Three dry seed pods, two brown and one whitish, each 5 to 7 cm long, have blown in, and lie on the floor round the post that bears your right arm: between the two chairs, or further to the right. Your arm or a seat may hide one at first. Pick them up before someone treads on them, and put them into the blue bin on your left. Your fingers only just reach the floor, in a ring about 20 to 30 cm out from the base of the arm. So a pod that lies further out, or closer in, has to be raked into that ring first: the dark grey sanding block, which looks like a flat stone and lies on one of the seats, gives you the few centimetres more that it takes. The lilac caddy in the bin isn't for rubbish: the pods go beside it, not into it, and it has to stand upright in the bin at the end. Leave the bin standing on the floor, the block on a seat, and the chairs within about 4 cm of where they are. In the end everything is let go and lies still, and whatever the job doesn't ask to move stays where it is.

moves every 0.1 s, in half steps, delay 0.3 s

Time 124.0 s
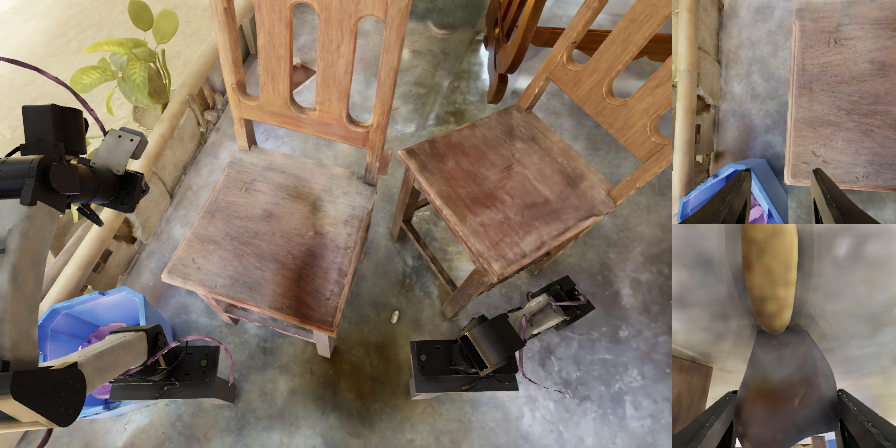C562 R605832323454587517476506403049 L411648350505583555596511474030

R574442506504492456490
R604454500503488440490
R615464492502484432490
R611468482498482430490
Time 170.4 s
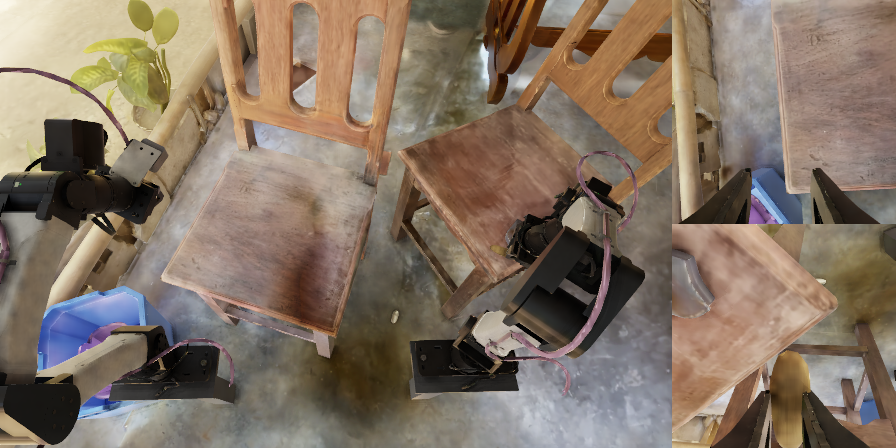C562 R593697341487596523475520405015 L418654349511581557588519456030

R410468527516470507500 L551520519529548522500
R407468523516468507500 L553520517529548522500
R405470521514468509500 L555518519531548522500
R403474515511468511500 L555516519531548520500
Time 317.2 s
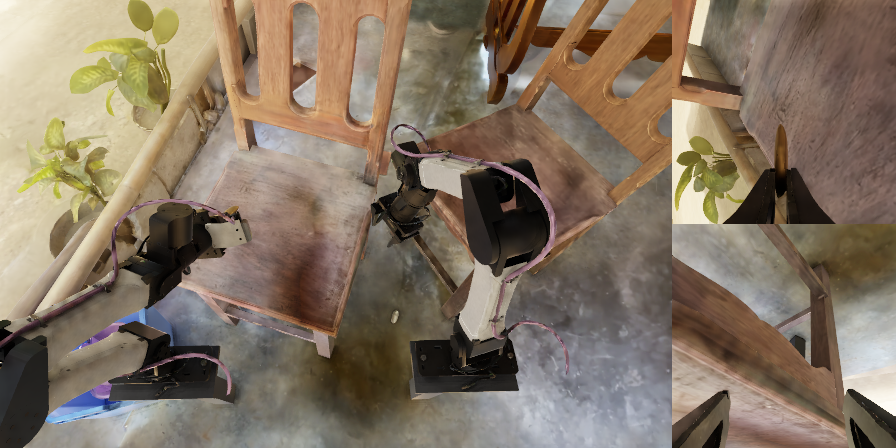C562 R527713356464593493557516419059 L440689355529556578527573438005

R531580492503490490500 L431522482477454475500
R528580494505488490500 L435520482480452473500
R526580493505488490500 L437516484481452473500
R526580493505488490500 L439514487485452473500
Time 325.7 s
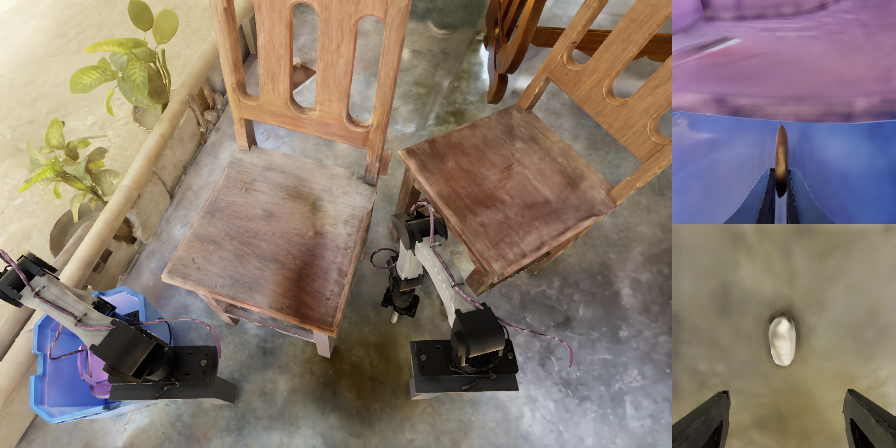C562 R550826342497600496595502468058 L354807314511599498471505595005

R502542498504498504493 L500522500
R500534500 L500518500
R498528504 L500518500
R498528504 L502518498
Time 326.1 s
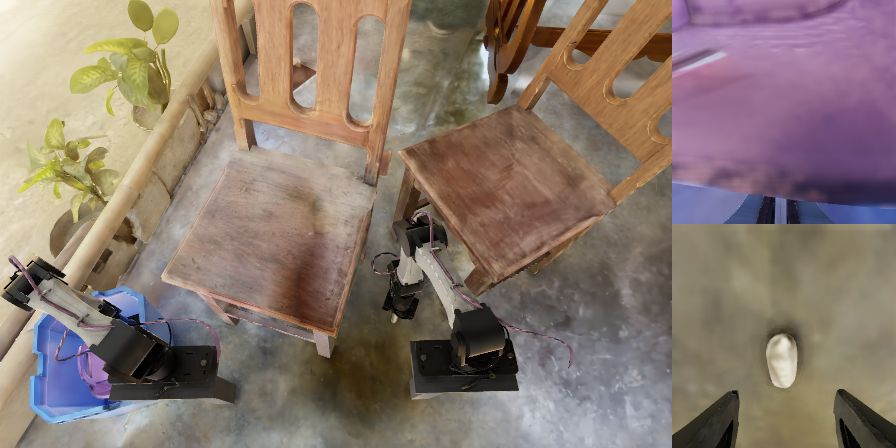C562 R551833341496600499595504468048 L354812314511599498471505595005

R500520496 L506512498
R501518488 L506510496
R501518486 L506510498
R501522488 L504514498
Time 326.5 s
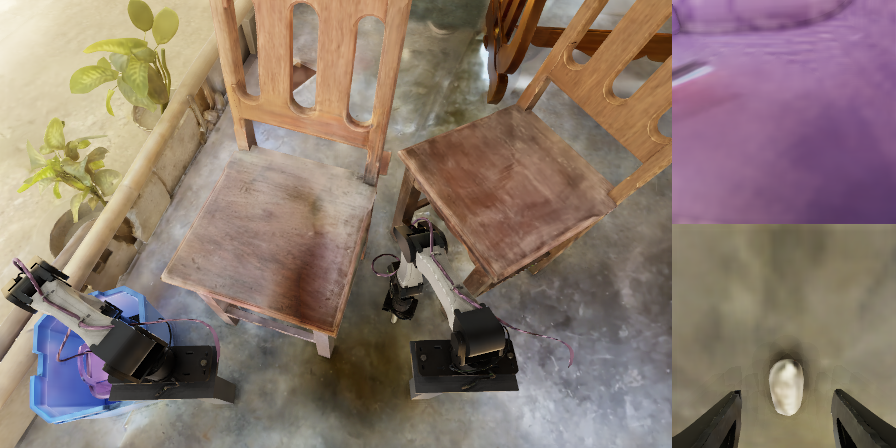C562 R551837343495600502595505468047 L353815315510599499471504595005

R501522488 L506514498
R501518488 L508512496
R501512486 L510506497
R501508488 L510504497
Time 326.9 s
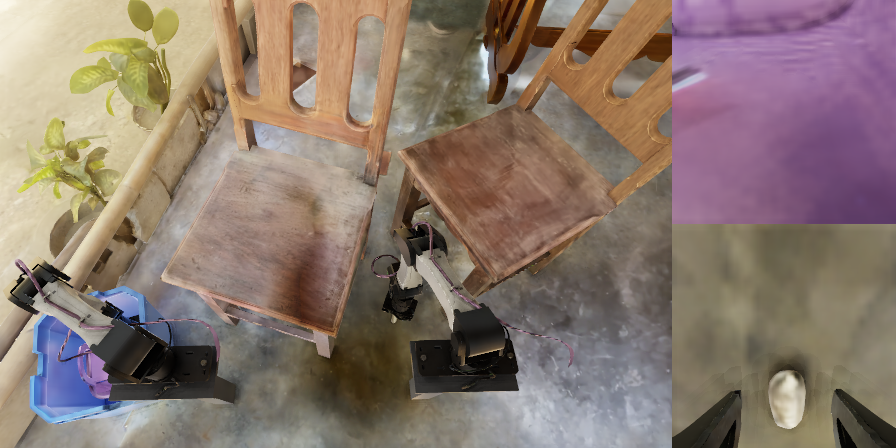C562 R551840343495600502595505468047 L352816315509600499471504596005

R501506490 L508502496
R501506490 L508502496
R501506490 L508502496
R501506490 L508502496
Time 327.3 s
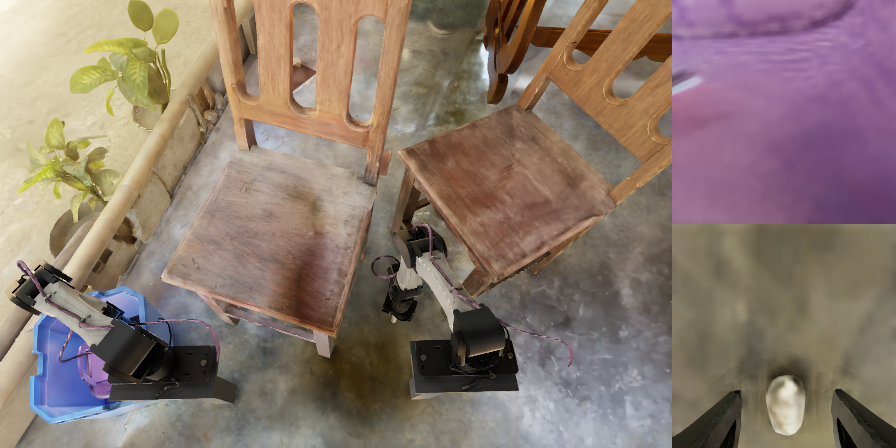C562 R551841343495600501595505468047 L353817315510600499471504596005

R500504492 L506502496
R500504494 L504502498
R500504496
R500504496
R502504496
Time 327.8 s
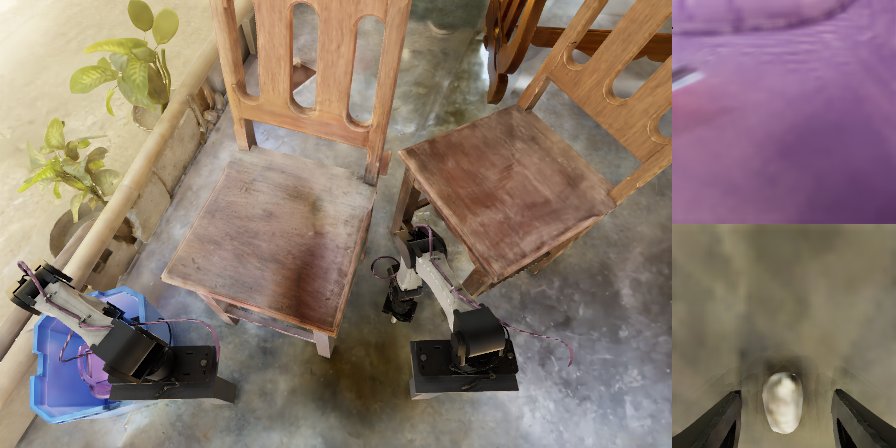C562 R551841342495600500595505469047 L354817314511599498472505596005

R502504496
R502504496
R500504494
R500504496
R500504494
R500504494
R500504494
R500504494
R500504494
R500504494
R500504494
R500504494
R500504494
R500504494
R500502494 L500500500500500500514
R500502494 L500500500500500500509
R502502494 L500500500500500500505
R502502494
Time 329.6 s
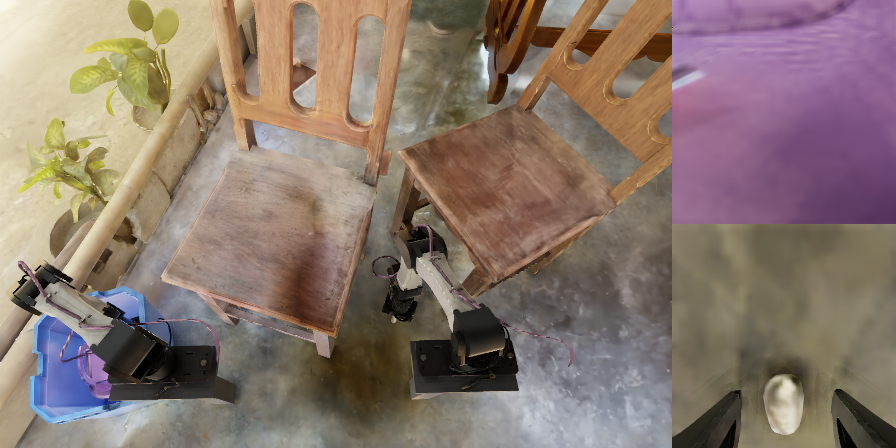C562 R551841342495600500595505469047 L354817314511599498472505596009

R500502494
R500502494
R500502496
R502502496
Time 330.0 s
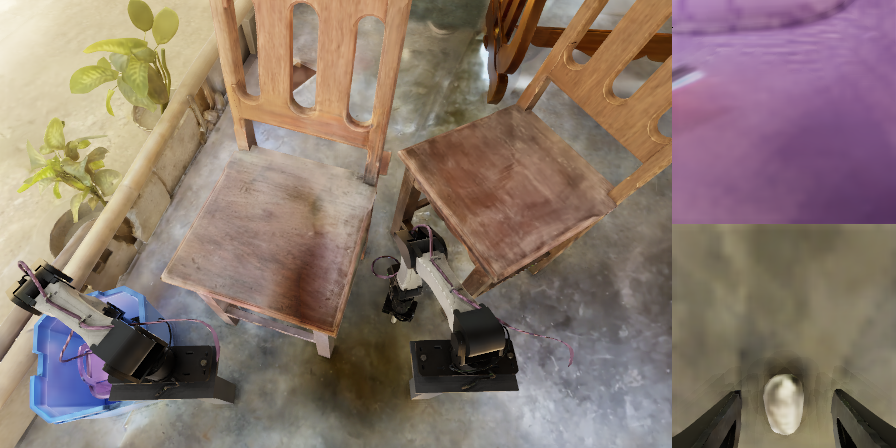C562 R551841342495600500595505469047 L354817314511599498472505596015

R500502496
R502502494 L496492502
R500502494 L496486502
R502502494 L494478504
R500502496 L490470505
L481456509
R500502496 L473442515
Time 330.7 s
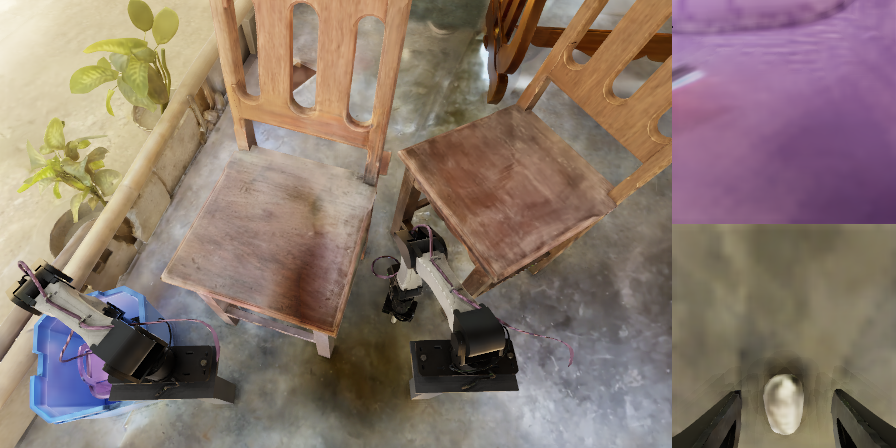C562 R551841342495600500595505469047 L354817314511599498472505596015

R502502494 L469436518
R502502494 L469436516
R500502494 L473438515
R500502496 L475438513
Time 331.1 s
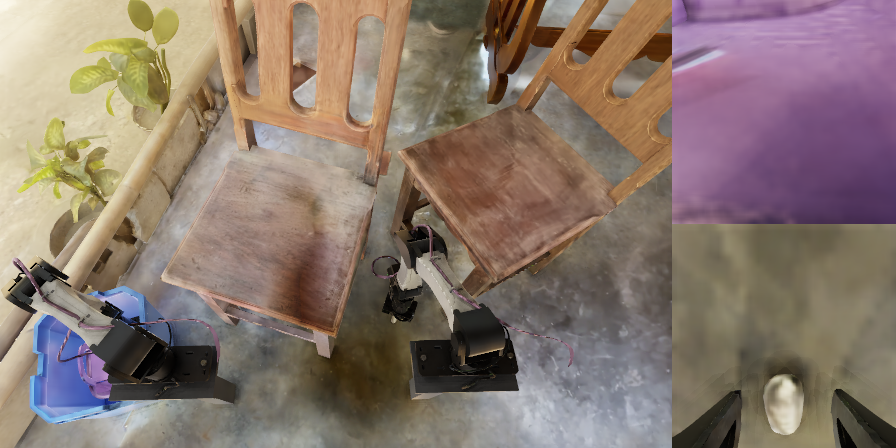C562 R551841342495600500595505469047 L355812314513599497472506596015

R500502496 L471426514
R502502496 L465416516504498506500
R502502494 L461406518504498508500
R500502494 L459402518504498508500
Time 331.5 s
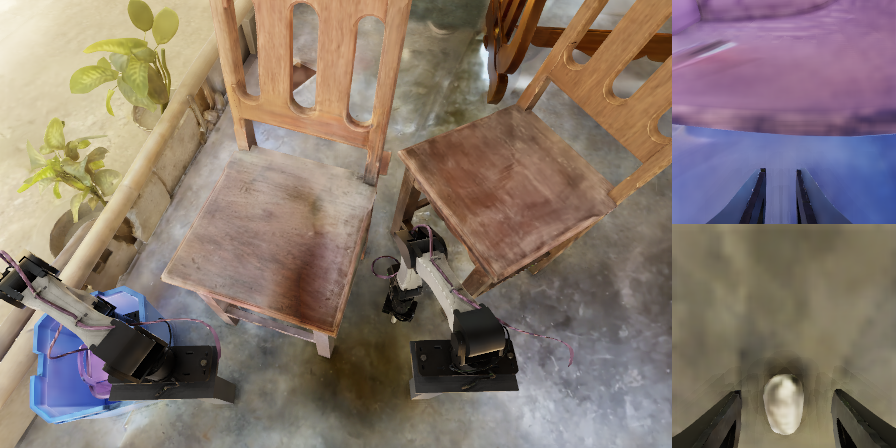C562 R551841342495600500595505469047 L354805314513599497472506596015

R500502494 L461400514504498508500
R500502496 L467398510503498510500
R502502496 L474392505503498512515
R502502494 L476388503503498514515
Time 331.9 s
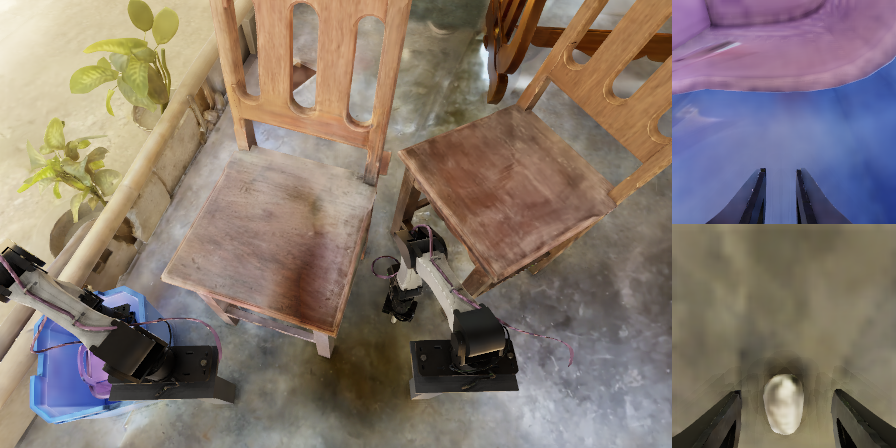C562 R551841342495600500595505469047 L349791317510600499472504596015

R500502494 L474384503505498516509
R500502496 L472384502505498518500
R500502496 L474384501505498518500
R502502494 L476386499503500520500
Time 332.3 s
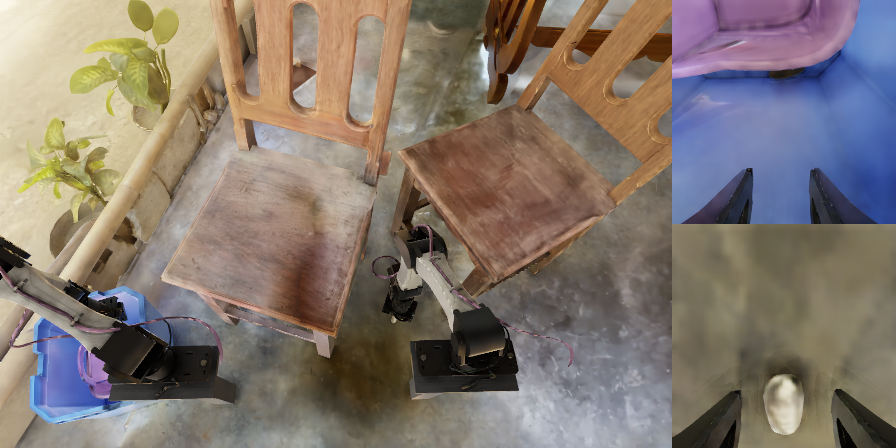C562 R551841342495600500595505469047 L348777317506600501472501596029

R502502494 L480420497501500514500
R500502496 L484454495497500510500
R500502496 L488482493496498506500
R500502494 L495490490496498504500
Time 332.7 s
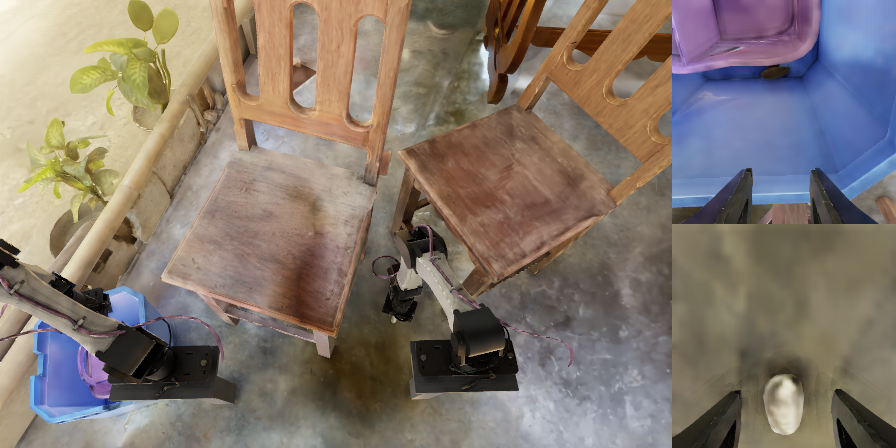C562 R551841342495600500595505469047 L346760318499600505472495596029

R502502494 L492490494498498506500
R502502494 L490490493498500506500
R500502496 L488490495498500506500
R500502496 L486488501500500506500
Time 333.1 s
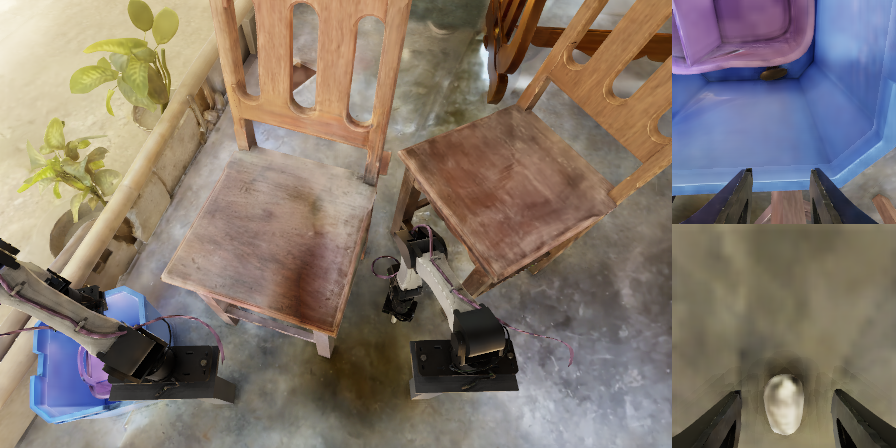C562 R551841342495600500595505469047 L346757318498600505472495596029

R500502496 L488490503
R502502494 L492494502
R502502494
R502502494
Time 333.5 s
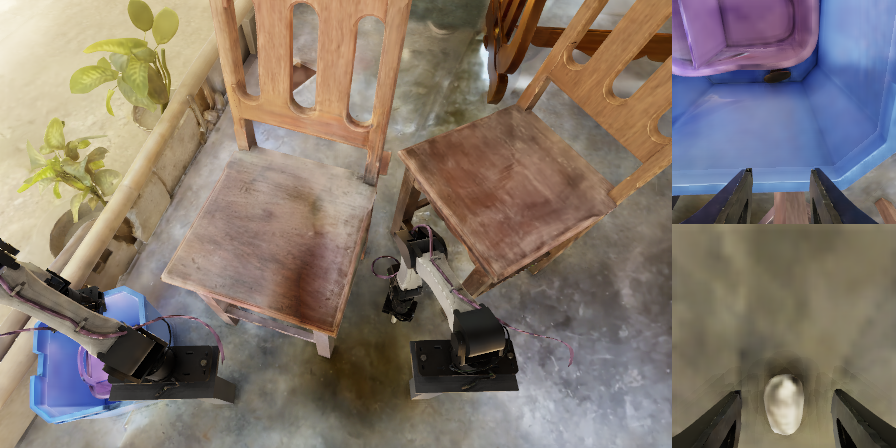C562 R551841342495600500595505469047 L345756317496600504471495596029

R500502494
R500502494
R500502494
R502502494
R502502494
R500502494
R500502494
R500502494
R502502494
R502502494
R502502494
R500502496
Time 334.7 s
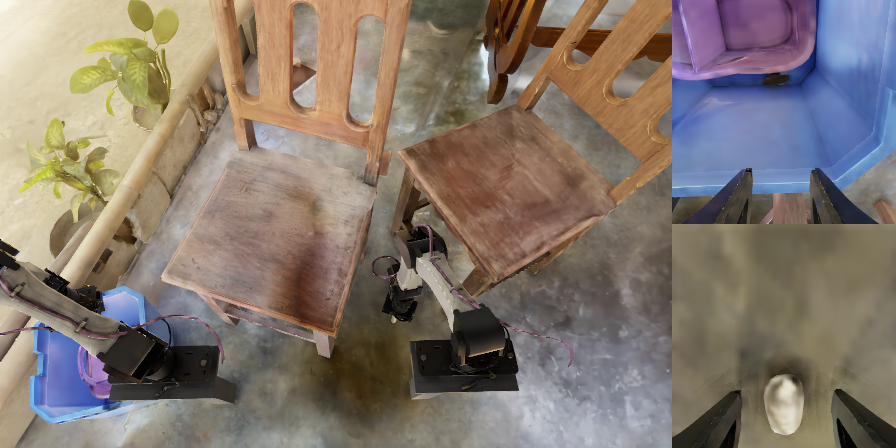C562 R551841342495600501595505469046 L344756317495600504472495596029

R500502496
R500492496
R500482496
R496466506502504500500
R493450524506504500500
R485452557512504501500
R476456599520504503500
R468460636528502506500
R466460646528502506500
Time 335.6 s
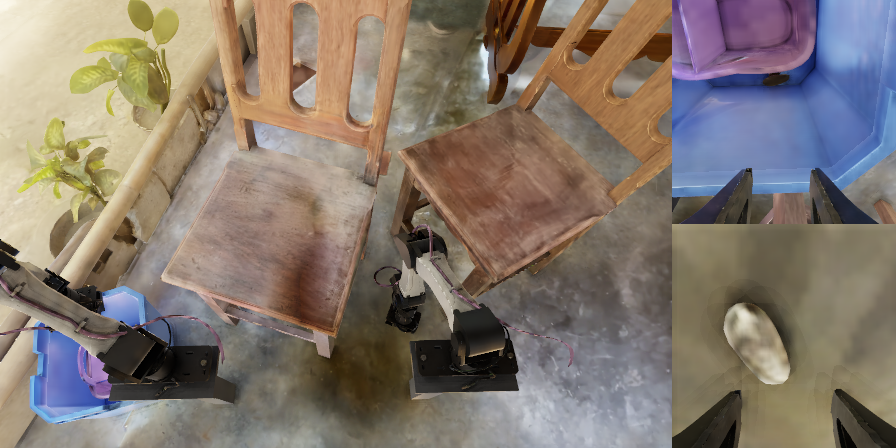C562 R554840329497600491595500467046 L344756317495600504472495596029

R466458642528500506500
R468458640526500505500
R468458634526500505500
R468458632524500505500
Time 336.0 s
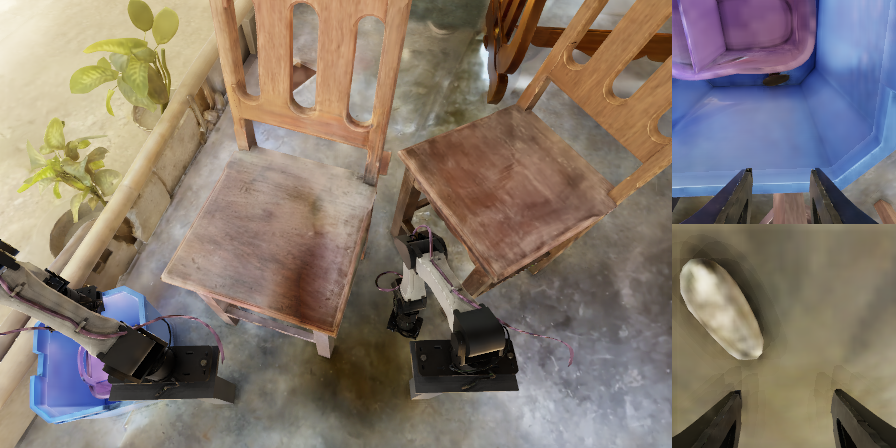C562 R554840326497599490594500466046 L344756317495600504472495596029

R471458631524500505500
R473462619522500503500
R479478595518500503500
R486496563512500503500
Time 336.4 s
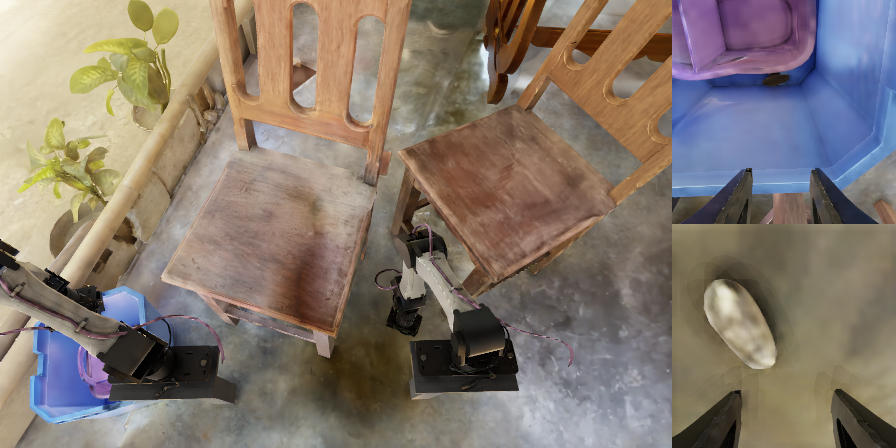C562 R553839330496600493594501466046 L344756317495600504472495596029

R494510528
R500516506
R505520484
R508524470492500498500
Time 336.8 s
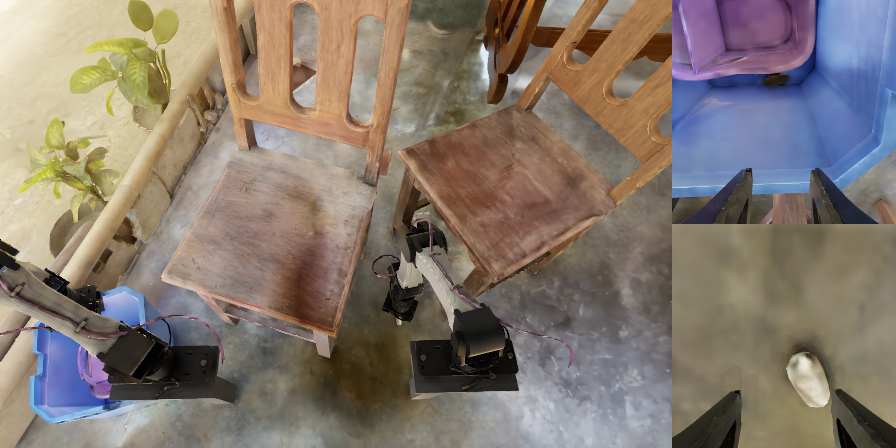C562 R550837345494600503594507467046 L344756317495600504472495596029

R510526469492500498500
R507524476494500498500
R505516484
R505510486
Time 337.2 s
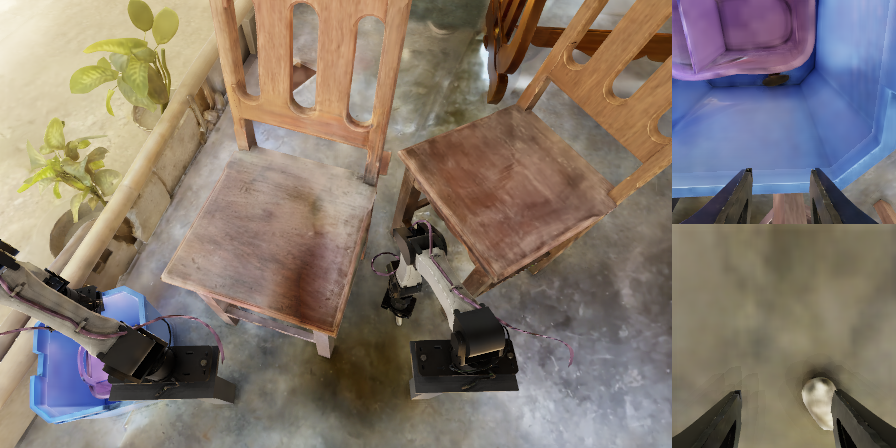C562 R550839345494600503594507467046 L344756317495600504472495596029

R505506486
R505506484
R505506484
R505506486
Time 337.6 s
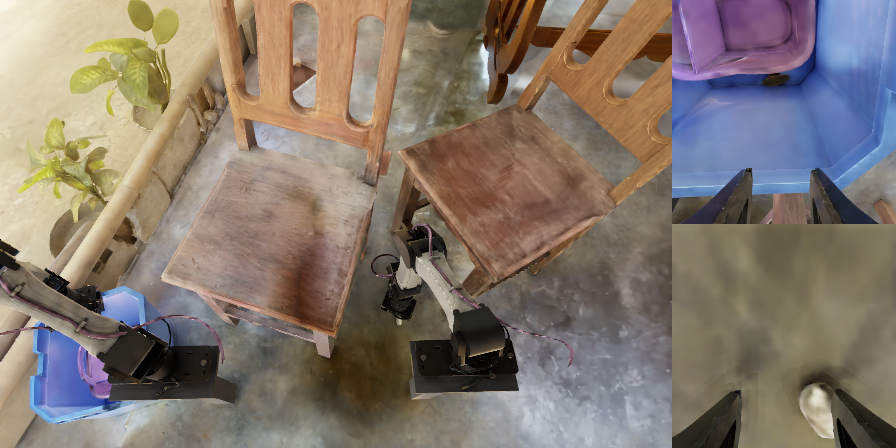C562 R550841344494600502594506466046 L344756317495600504472495596029

R505504490
R502504494
R502502498
R502502496
R502502496
